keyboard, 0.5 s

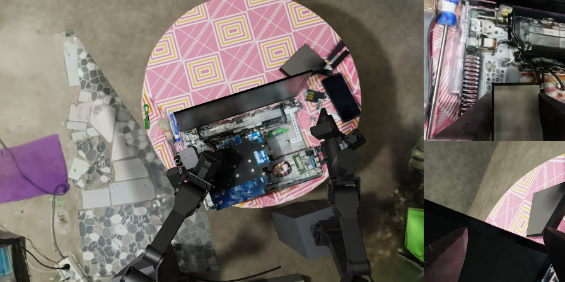R 324 1295 221, -9 29 95, 52 83 -20, 54. L -39 1429 107, 3 86 50, 91 -23 34, 27. Camera 1511, 0 99 11, 100 0 0

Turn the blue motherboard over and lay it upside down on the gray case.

R> d20 r3 w1 k1 e3 l2 L> d12 f43 w14 k5 e4 j15 x27
